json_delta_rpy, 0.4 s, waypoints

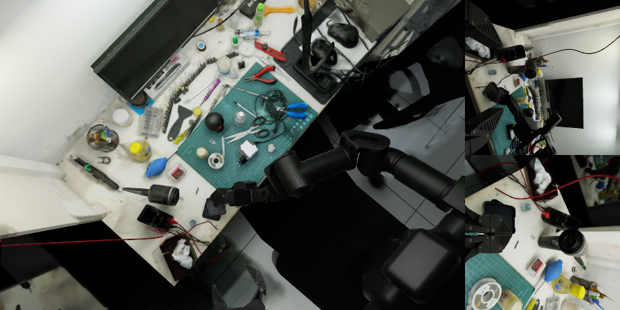R 552 203 71, 48 54 -69, 74 -67 -1, 1. L 375 342 211, 93 -25 -27, -27 -96 -3, 108. Camera 513 160 1434, 7 -8 -99, -75 -66 0

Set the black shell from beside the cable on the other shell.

{"right": {"position": {"x": 0.4, "y": 14.8, "z": -18.6}, "rotation": {"roll": -0.2, "pitch": -0.1, "yaw": 1.2}, "grip": 0.00}}
